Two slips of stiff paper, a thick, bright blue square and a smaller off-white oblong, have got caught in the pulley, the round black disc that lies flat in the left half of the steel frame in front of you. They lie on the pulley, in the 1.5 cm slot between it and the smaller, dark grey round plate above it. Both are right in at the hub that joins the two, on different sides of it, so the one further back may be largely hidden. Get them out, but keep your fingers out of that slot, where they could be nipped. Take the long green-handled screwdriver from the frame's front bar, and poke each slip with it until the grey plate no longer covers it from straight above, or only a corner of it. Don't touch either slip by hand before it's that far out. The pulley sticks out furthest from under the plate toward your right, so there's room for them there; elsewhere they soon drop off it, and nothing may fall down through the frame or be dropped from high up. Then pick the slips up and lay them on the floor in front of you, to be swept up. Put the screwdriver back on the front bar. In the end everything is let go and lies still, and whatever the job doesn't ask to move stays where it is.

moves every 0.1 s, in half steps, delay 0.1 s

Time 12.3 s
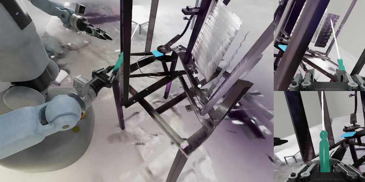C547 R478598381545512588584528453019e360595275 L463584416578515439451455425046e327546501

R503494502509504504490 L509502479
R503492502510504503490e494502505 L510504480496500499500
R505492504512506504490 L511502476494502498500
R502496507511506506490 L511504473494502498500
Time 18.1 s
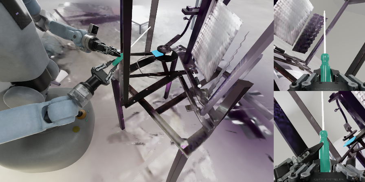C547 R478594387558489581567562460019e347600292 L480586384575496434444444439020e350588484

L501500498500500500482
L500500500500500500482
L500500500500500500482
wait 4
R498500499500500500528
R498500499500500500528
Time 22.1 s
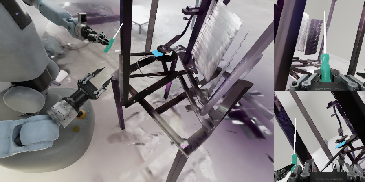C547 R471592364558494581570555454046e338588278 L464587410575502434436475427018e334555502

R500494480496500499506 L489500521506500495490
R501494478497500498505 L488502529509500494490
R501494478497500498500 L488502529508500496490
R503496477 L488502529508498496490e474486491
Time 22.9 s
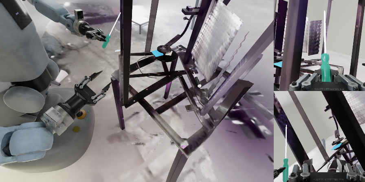C547 R472590356558497582571552452052e338584274 L460586419575503434435487425018e327549501

R505496481 L492500527511500496490
R508494476496500499500 L491498528511500496490
R510496477494500498500 L491500531510498497490
R510494477 L491500531510496497490
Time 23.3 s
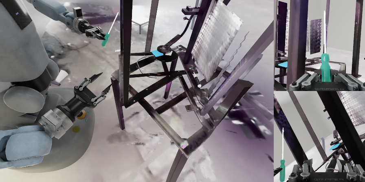C547 R473589352557498582571551451052e339583271 L458586424575506434435494425018e324546499

R508494476497498498500 L491500531511498496490
R507494478 L491498528509498494490
R510496477497500500500 L493498532510498497490
R511496479496500499500 L493500532510498497490
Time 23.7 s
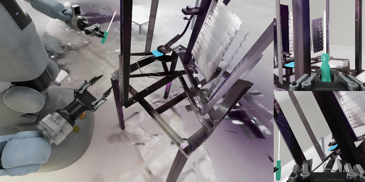C547 R474588348556499583572549451052e340582269 L456586429576508435435501424018e320544497

R511492479 L494498534511498496490
R511492479496498499500 L493500532511498496490
R513494480 L494498534511498496490
R514494478 L494498534510498497490
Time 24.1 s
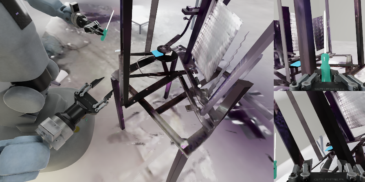C547 R476587344556501583573547451052e342581267 L454586435577511437436509424018e316542494

R511494479497500498500 L494498531510496497490
R513494480496498499500 L494500531511496496490
R516494479496498499500e518486476 L494498531511498496490
R516494479e518484476 L496498535511498496490
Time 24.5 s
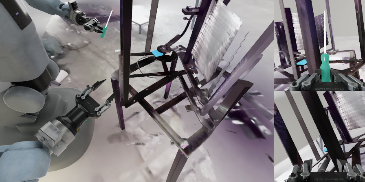C547 R478586340555503584574546450052e345580264 L453585441578513438437516424018e313541492

R514494478497500498500 L496498535511498496490
R516494479494500498500 L494498534510498497490
R516492479 L496498532510498497490
R513492483497498498500 L497498530511498496490
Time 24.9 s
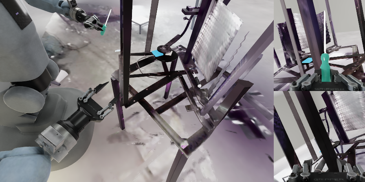C547 R481585336555504584574544449052e348577260 L452585447578516440438523425018e311540490

R518494483496498499500 L500498530511498496490
R524494485496498499500 L503500532511498496490
R525494487494498498500e531484476 L504500534511498496490e494512491
R524496488494498498500e529480475 L503498535511496496490e493514490
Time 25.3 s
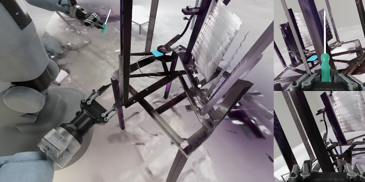C547 R485584333553506584575542449052e353576258 L452584452579518441439531427018e310540489

R523494487494498498500 L505496536512496494490
R523496487 L504498534512498494490
R515496494498498499500 L505498524507498498490
R517498498497496498500 L509498522507498498490
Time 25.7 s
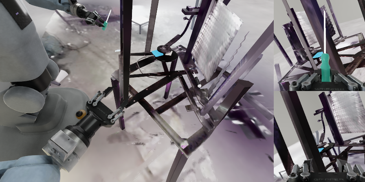C547 R489583330552508585577539449052e358573254 L453584458580520444441538429018e309541488

R524498501494496498500 L512498524511498496490
R530496500494496498500 L515498529514498495490
R527498501494496498500e538484484 L515496529512498494490
R527498501494496498500e538482484 L517496531512498494490e507518500
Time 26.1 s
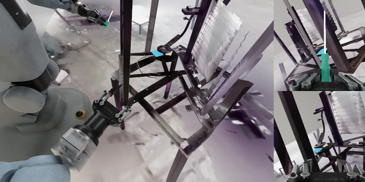C547 R494582331550510586579536450052e364572252 L455584463581522446443545432018e310542489

R526498499494496498500 L514498528511498496490e506520499
R526498502 L517498528511498496490
R525498507497498498500 L519500527511498496490
R524500508494498498500 L522498527511498496490
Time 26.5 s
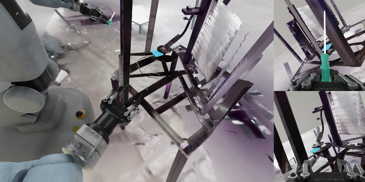C547 R499582331548512587580533451052e371571250 L458584467582524449444552435018e311545489

R525498507494496498500 L521498526511498496490
R525498507494496498500 L521498526511498496490
R525498507 L521498526511498496490
R518498506498498499500 L515496519508498496490
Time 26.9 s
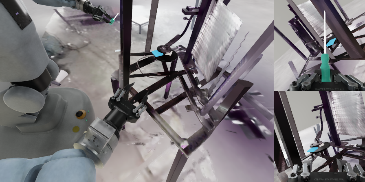C547 R504582333546515587582530451052e378571250 L462585472583526451446559439018e314546492

R518500506497498498500e525490494 L519496517508498496490
R523500510494498498500e530488493 L523500520511498496490
R526498509494496498500 L524500521511498496490e517516508
R526498509496496499500 L524502521511498496490e515516507
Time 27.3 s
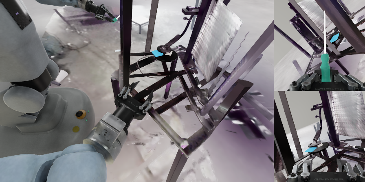C547 R508582335545517588583528452052e383570250 L466584475585527454449565444018e317546494

R526500509496498499500 L525500519511498496490
R524500511497498498500 L524500521511498496490
R523500513497496498500 L527502518511498496490
R522500514496496499500e532494502 L527502513509500494490
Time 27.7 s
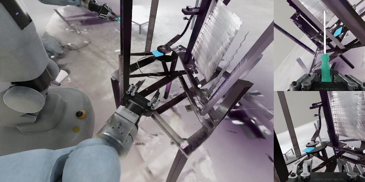C547 R513582337543519588585525453052e389571251 L471585479586528457451571449018e320548496

R522498514494496498500e530490500 L529504512508500493490
R520500513494498498500 L527504513509498494490
R520500513497498498500 L527504513508498496490
R519502515497496498500 L529502512506500495490
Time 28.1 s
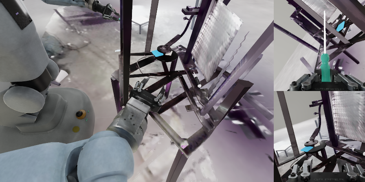C547 R517582340541521588586522454052e395570252 L476586481587528459454576454018e324549498

R517500511 L524504511506500495490
R516500512496496499500 L524504508506498495490
R513504515494496498500e526490502 L526504505506498495490
R517500518497496498500e526490502 L528506503506500495490
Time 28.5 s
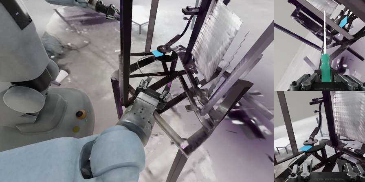C547 R520583343539523589588520456052e401571254 L481586482588527461457580458018e329549501

R515502517497496498500 L529506505506500495490
R515500517495496496500 L529506505506500495490
R515500517495494496500 L530506503506500495490
R517500518497494498500 L529506505506500495490
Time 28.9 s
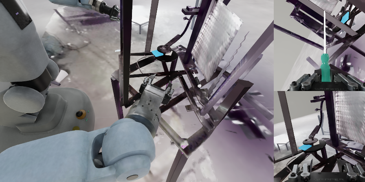C547 R523584346537525589589517458052e405570255 L487588483589525462460583462018e334548504

R511500511 L516504505
R509500512498498499505 L518504503504498498490
R509504514497496498505 L526504502505498496490
R510502520495494496500 L530504500506500495490
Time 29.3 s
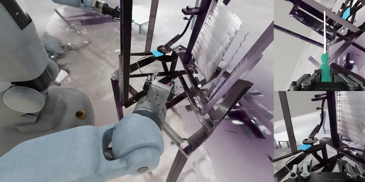C547 R525584349535527590591515460055e410570257 L492589483590524463462586465018e338548506

R513502520495496496500e524490505 L529508505506500495490
R513500520497496498500 L529508505506500495490e528500509
R511504519496496499500 L529508505508500496490e528498509
R511502519497496498500 L529504505506498495490
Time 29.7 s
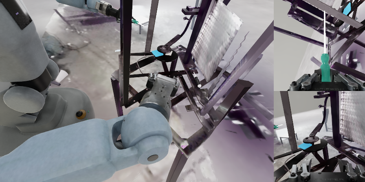C547 R527585353532529590592512463057e414570259 L498590482590523463465589469018e344546509

R506502512 L518502503
R506502512497496498500 L518506503504500498490
R509504517497496498500 L526506505506500495490
R511500521497496498500 L532504504506498495490
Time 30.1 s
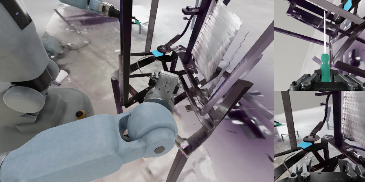C547 R529586356530530590593510465057e417570261 L502591482591521464468591472018e349545511

R510504520496496499500 L529508502508498496490
R510502520497494498500 L529506502508500496490
R510504520497494498500 L529506505506500495490
R511504519495496496500 L531504506508500493490
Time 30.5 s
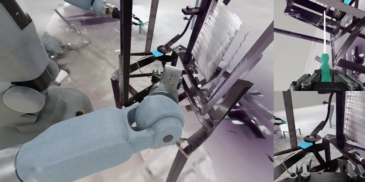C547 R531587361527532591595508469057e422570264 L508592482591520465471593477018e356542513

R507500510 L519502505
R508500516498496499505 L519500502504500495490
R511504521497496498505 L521504499508500493490
R512504527495494496500 L524504495508502493490
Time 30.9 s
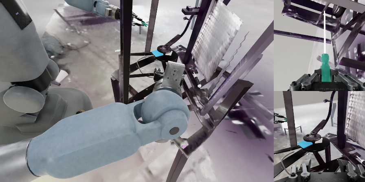C547 R532588364526534590595506471059e425569267 L512594482592519465474595482018e359547512

R513504525495494496500 L525504497508502493490
R513502525495494496500 L527502498509502492490
R511504519496496499500 L520504497506502495490
R511502519497496498500 L512502497505502496490
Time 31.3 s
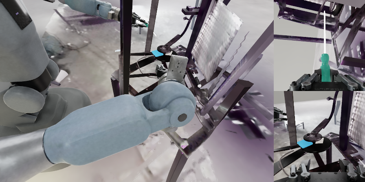C547 R535589369523537590597503475061e430568271 L517595480592517464478597489018e362555510

R511504519495496496500 L508502496506504495490
R508502519497496498500 L508502493506504495490
R508500516497496498500 L508502496506504495490
R509504514 L508500496505504496490
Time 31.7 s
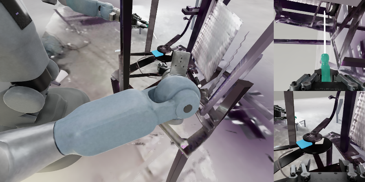C547 R536590373521539590597500477061e434568274 L518596479591516462481598495018e363558509

R509502514498496499500 L506502499505502496490
R506502512497496498500 L504500498504502495490
R507500510 L505502496502502497490
R506500509 L504502498504502498490
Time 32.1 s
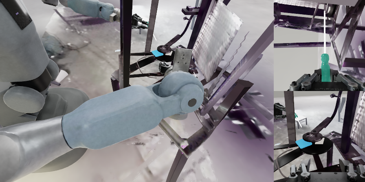C547 R538590376519540590598499480061e436567276 L519596478591515461483599499018e365559508

R506502509498498499500 L504500498
R505500506 L503500500501502498490
R503498502 L504500498502504497490
L507502498505504496490
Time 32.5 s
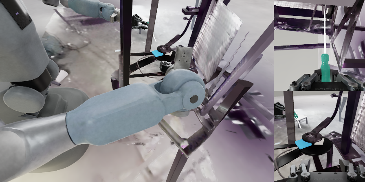C547 R538591377519540590598498480061e438567278 L519597477590515459484599502018e365560508

L506502495506502495490
L506500495505502494490
L506502495505504496490
L506502495505504496490
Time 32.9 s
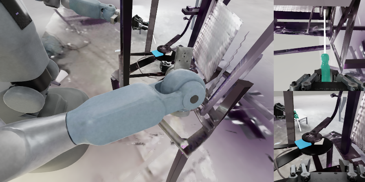C547 R538591377519540590598498481061e438566278 L520597476589514457487599507018e367562507

L506502495505504496490
L505504494505504496490e512496501
L505500496504502495490e510494503
L504500501
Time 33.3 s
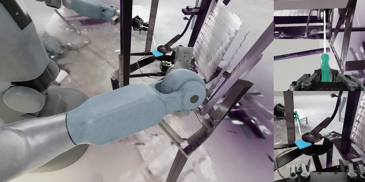C547 R539591377519540590598498481061e438566278 L521598474588514455490599511018e369563507

hold
L502498504
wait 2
L501500498
L500500493
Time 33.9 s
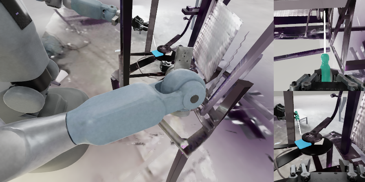C547 R539591377519540590598498481061e438566278 L522598474588513455491599512018e369562507

L497502488
L495504486
L497504490
L497502490
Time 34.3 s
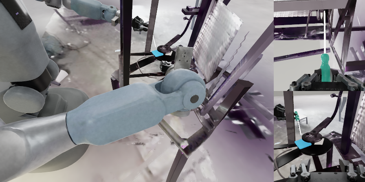C547 R539591377519540590598498481061e438566278 L521598473588513455491599512018e369562507

L496502489
L495502486e502490504
L497502488e502490504
L499500492
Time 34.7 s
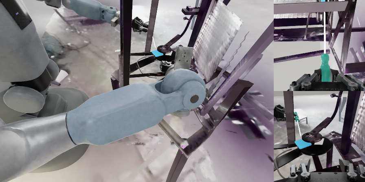C547 R539591377519540590598498481061e438566278 L521599471588513455491599511018e369562508

L499498492
L497498490
L497500488
L497502488
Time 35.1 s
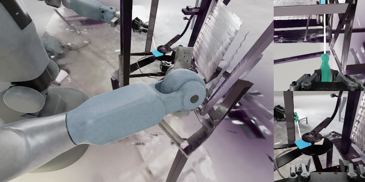C547 R539591377519540590598498481061e438566278 L521599470588513455491599512018e369561508

L497502490
L497502490
L496502489
L495502486
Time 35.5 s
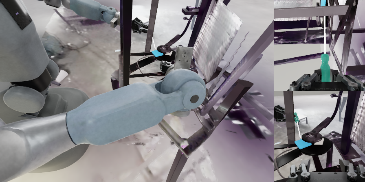C547 R539591377519540590598498481061e438566278 L520599468588513455491599512018e368561508

L497504488
L497502490
L499502492
L500502490
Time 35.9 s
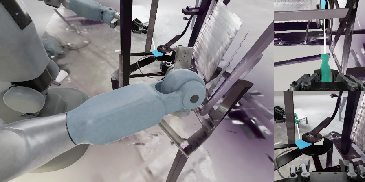C547 R539591377519540590598498481061e438566278 L520599467588513455491599512018e368562508

L503500487
L503498490
L503498490
L503500490
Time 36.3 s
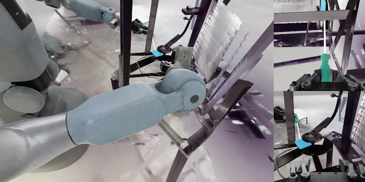C547 R539591377519540590598498481061e438566278 L521599465588513455491599512018e368562507

L503500487
L503498490
L503498490
L503500490
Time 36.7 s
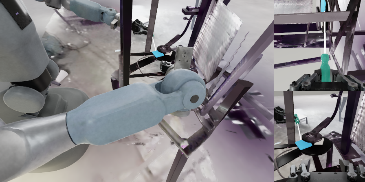C547 R539591377519540590598498481061e438566278 L521599463588513455491599512018e369563507

L503500487
L502500491
L502500491
L503500490
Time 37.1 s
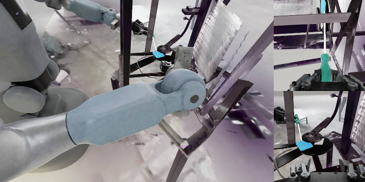C547 R539591377519540590598498481061e438566278 L522599462588513455491599511018e369564506

L504500488
L503500490
L503500490
L501500488
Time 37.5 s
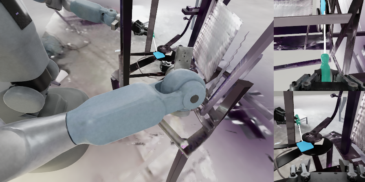C547 R539591377519540590598498481061e438566278 L522599461588513455491599511018e370565506

L503500487
L502500491
L499500494
hold
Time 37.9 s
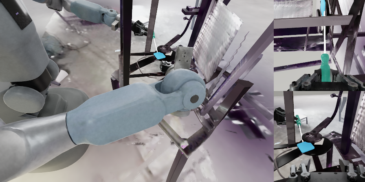C547 R538591377519540590598498481061e438566278 L523599459588513455491599511018e370566505

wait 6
R497504510500498500500 L505500494
R494508521501496498500 L509500489
R491510526503494500500 L509498484
R490512523503494500500 L509498484
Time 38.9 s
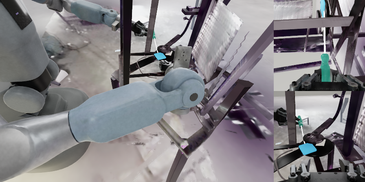C547 R538591380517540590598497483061e439567279 L524599458588513455491599512018e371567505

R492512524503494500500 L509498484
R492512524503494500500 L509498484
R492512524503494500500 L511498486
R491512521503494500500 L511498486
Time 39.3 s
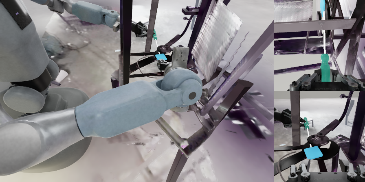C547 R536593386513537592599497487061e440568282 L525599455588513455491599512018e373569504

R492512524503494500500 L511498486
R493512522503496500500 L510496487
R493512522503496500500 L505496504
R493512520503496500500 L503494520
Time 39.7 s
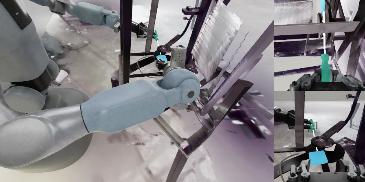C547 R534594391510535593600496491061e441569285 L527599452588513455491599511018e374570503

R495510514 L502494524
R496508509500498500500 L502494527
R496506509501496498500 L499496527
R494506511 L499498534
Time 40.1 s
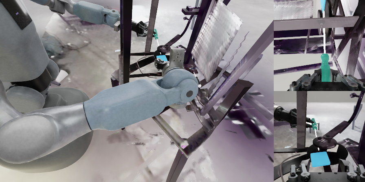C547 R533596394508534594600496493061e442570287 L527599456588513455491599511018e374569504

R497506510502498501500 L499498534
R498504509 L501498528
R498506509 L504498528
R498504509501498498500 L505498529
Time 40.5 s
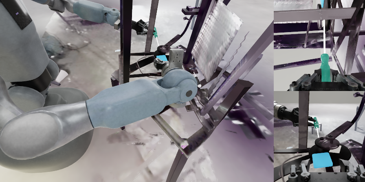C547 R532597396506533594600496495061e442571289 L527599461588514455491599512018e374568504

R496506512501496498500 L506496535500500500490
R496506512 L506496535
R500504507 L507496528
R500504507502498501500 L516496515500502500490
